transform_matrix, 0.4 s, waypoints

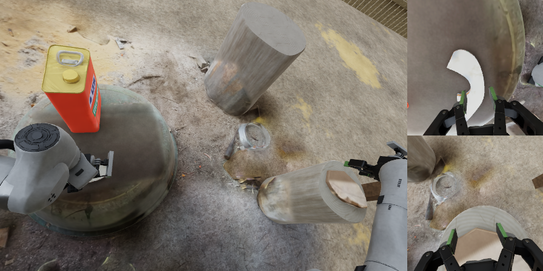R 659 -704 490, 42 -9 -90, -21 -98 0, 81. L 413 338 270, 0 0 -100, -93 -37 0, 50. Camera 292 112 1028, 48 -21 -85, 16 -93 32
right matrix: 0.881 -0.213 0.423 0.659 -0.192 -0.977 -0.092 -0.704 0.433 0.000 -0.901 0.490; gripper: 0.081
left matrix: 0.366 -0.931 0.000 0.413 -0.931 -0.366 0.003 0.338 -0.003 -0.001 -1.000 0.270; gripper: 0.050

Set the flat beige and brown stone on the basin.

right matrix: 0.880 -0.209 0.426 0.666 -0.189 -0.978 -0.089 -0.709 0.435 -0.002 -0.901 0.486; gripper: 0.080
left matrix: 0.366 -0.931 0.002 0.413 -0.931 -0.366 0.004 0.338 -0.003 -0.003 -1.000 0.270
